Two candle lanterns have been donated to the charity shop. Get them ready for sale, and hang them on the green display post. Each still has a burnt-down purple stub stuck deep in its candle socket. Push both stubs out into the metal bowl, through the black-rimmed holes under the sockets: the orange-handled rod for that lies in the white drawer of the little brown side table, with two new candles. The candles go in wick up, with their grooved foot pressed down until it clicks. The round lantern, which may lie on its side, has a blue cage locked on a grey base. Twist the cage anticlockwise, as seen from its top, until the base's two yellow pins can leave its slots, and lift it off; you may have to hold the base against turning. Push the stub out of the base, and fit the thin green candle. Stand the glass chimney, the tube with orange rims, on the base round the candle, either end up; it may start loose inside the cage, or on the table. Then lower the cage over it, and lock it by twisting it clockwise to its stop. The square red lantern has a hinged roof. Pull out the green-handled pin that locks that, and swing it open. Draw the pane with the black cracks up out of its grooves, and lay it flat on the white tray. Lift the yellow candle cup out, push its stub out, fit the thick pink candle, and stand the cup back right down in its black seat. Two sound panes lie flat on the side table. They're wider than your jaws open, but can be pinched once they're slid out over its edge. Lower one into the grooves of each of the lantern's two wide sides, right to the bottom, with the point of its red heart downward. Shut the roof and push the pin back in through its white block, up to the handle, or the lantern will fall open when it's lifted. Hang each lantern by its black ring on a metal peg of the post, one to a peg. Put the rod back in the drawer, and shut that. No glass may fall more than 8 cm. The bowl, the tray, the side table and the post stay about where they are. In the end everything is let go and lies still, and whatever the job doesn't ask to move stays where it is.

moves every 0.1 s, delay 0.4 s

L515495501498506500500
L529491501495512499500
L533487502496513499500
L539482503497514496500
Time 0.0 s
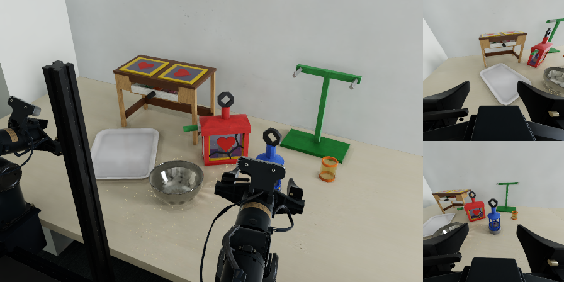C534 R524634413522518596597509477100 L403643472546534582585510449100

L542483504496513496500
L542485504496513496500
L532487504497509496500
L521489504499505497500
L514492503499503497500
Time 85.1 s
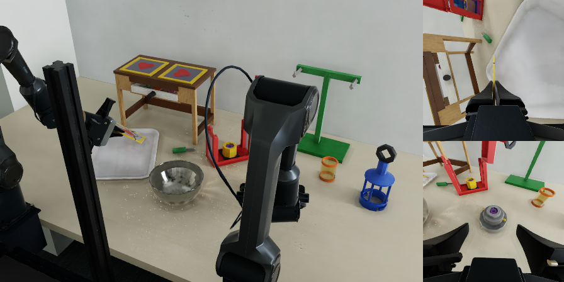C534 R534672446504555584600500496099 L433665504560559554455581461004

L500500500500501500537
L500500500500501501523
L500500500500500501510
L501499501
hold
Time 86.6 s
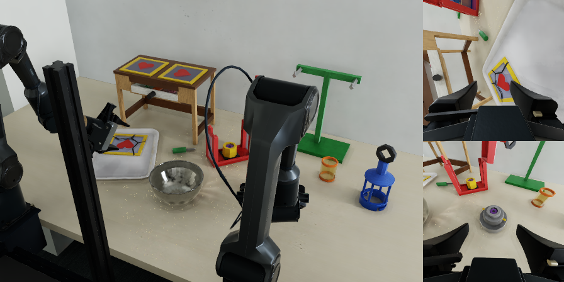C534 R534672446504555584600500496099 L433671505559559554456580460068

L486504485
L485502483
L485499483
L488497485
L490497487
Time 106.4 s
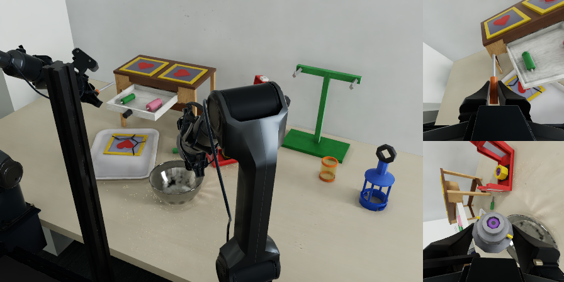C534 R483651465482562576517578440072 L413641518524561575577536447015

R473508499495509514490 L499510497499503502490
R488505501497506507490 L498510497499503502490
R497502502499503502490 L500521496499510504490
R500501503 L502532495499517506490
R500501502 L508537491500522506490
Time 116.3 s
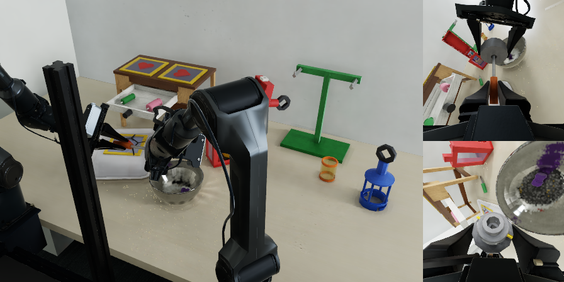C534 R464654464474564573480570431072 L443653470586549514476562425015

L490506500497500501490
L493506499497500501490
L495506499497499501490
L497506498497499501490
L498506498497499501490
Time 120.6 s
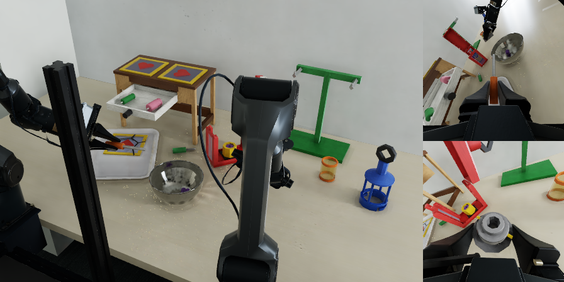C534 R531669467506558581589535469072 L438654471586549513477560423015

R520503498502489485490
R515502501503492488490
R512503502503494490490
R510503503503495492490
R507503503502497495490
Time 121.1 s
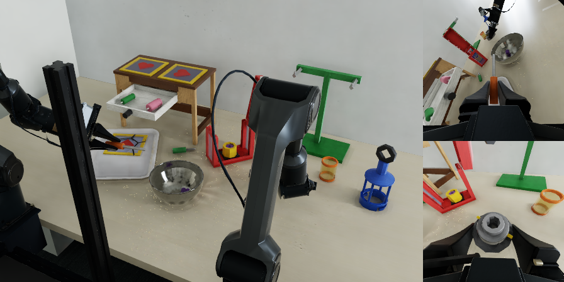C534 R543674463504558582599511487072 L438654471586549513477560423015

R504503504502498497490
R503504504502499498490
R503504505503499498490
R503504505503500498490
R503502505503500498490
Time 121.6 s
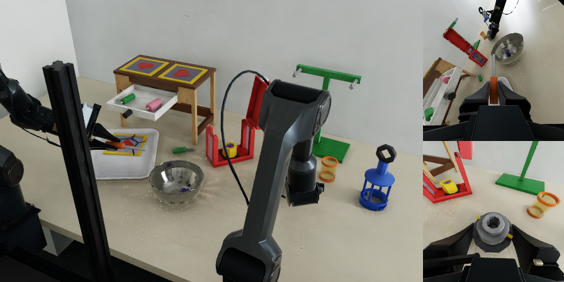C534 R547678462504557582600502494072 L438654471586549513477560423015

R503502503
R503502502
R503502501
R503502501
R503502501
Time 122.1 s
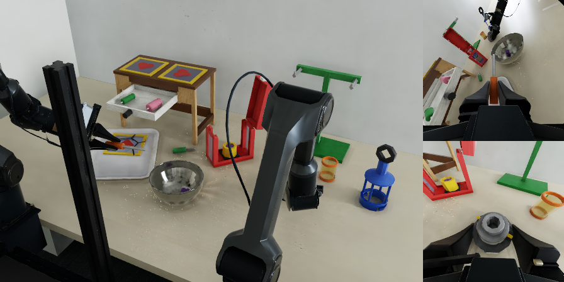C534 R546680463502555584600500497072 L438654471586549513477560423015

R503502501
R503502501
R502502500
hold
hold
hold
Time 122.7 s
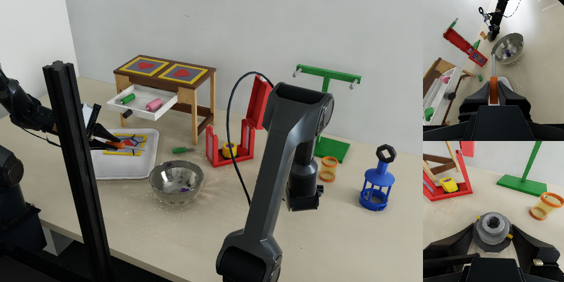C534 R547680463503554584600500496072 L438654471586549513477560423015

hold
hold
R500501499499500500523
R500501499499500500523
R500501499499500500520
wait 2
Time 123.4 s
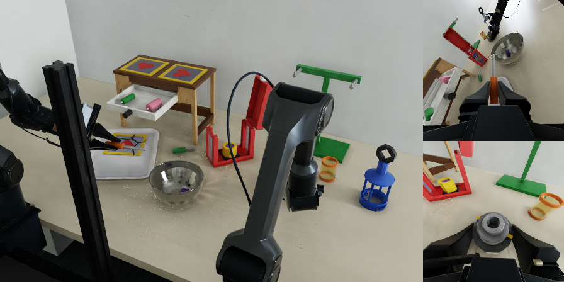C534 R547680464504554584600500496073 L438654471586549513477560423015

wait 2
R499487484
R498476467502500500500
R498476469
R496482481502498500500
R496482503503495500460
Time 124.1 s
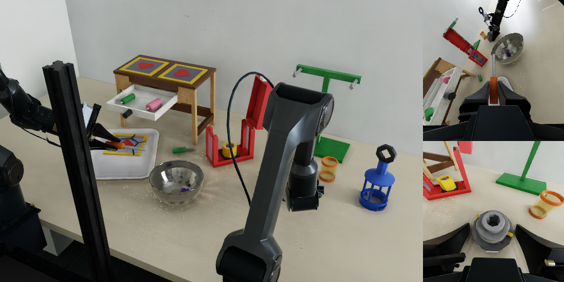C534 R547680463504555584600499496094 L438654471586549513477560423015

R497480515503494499460
R494480527504492499471
R489480535504491499491
R485482539504489499500
R488489526502492499500
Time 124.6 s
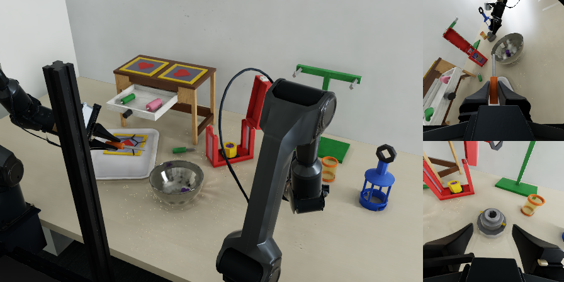C534 R548672456503553585600498497071 L438654471586549513477560423015

R481497522500492500500
R473503521499491501500
R466503526499489502500
R473502519500491502500
R472505518499491502500
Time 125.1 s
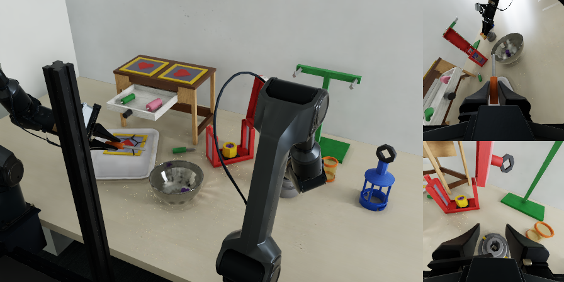C534 R544665469495548588599495509052 L438654471586549513477560423015

R469508519499491502500
R466509522500490502500
R471507517500492501500
R476509513500493502500
R480510510500494502500
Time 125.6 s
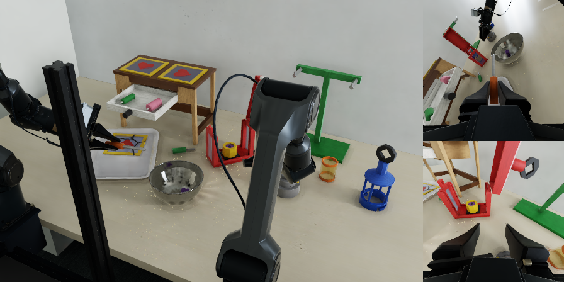C534 R534666478484548586598496521052 L438654471586549513477560423015

R482511509500494502500
R482508508500494502500
R484505507501495502500
R486503506501495502500
R488503505501496502500
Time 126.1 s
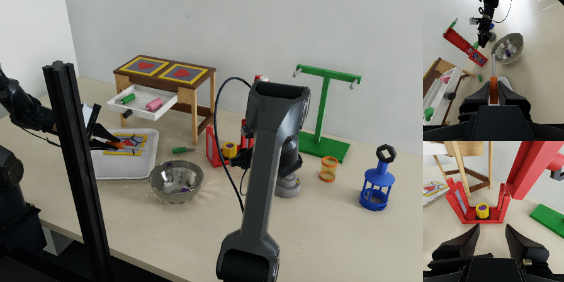C534 R524670484475548584595497530052 L438654471586549513477560423015

R488502504501496502500
R488502504501496502500
R488502504501496502500
R490501503501497502500
R492500502501497502500
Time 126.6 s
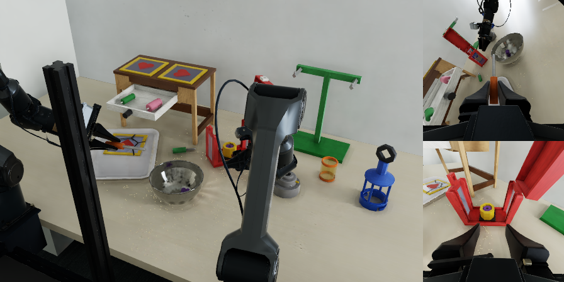C534 R520673487471549582594498535052 L438654471586549513477560423015

R494498501501498502500
R495498500501498502500
R496498500
R496498500
R497498500
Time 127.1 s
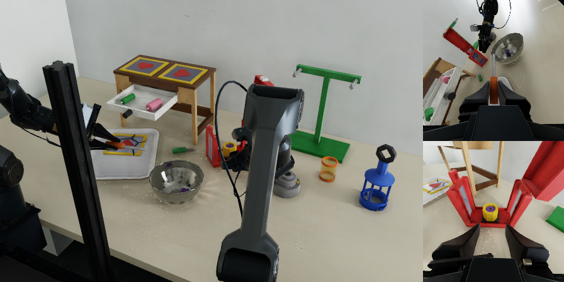C534 R517674488468549581593499537052 L438654471586549513477560423015

R498499500
hold
hold
hold
R497502509
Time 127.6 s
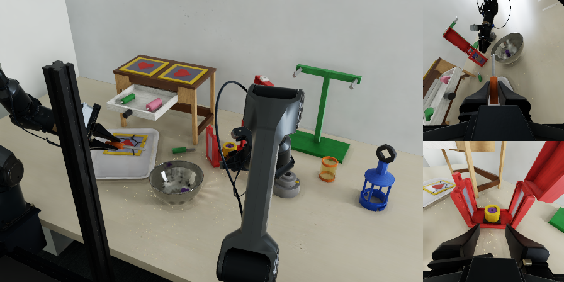C534 R516674488466548581592500539052 L438654471586549513477560423015

R493503517500501500500
R492504522
R492506520499503500500
R495507517499503500500
R499506510498503500500
R501505508498503500500
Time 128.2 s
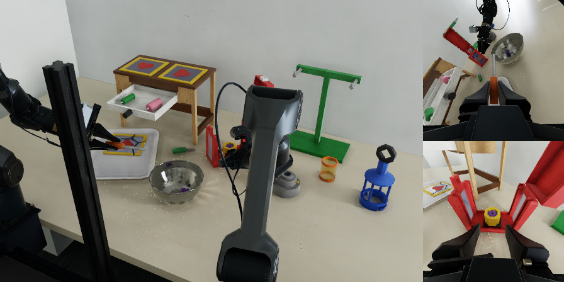C534 R514674491465546581592499540052 L438654471586549513477560423015

R501504508498503500500
R500504509499503500500
R500505508499503500500
R499505508498503500500
R500504508498503499500
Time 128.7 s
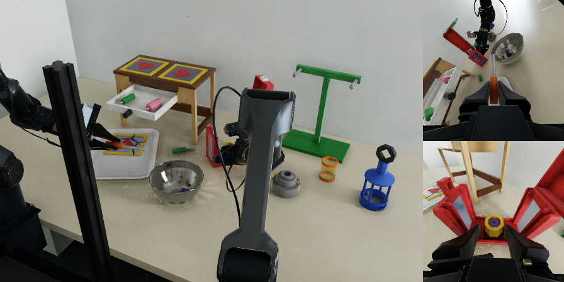C534 R511675497465546582592500539052 L438654471586549513477560423015

R501503506498502499500
R502503503
R503503501
R503503500
R503503500
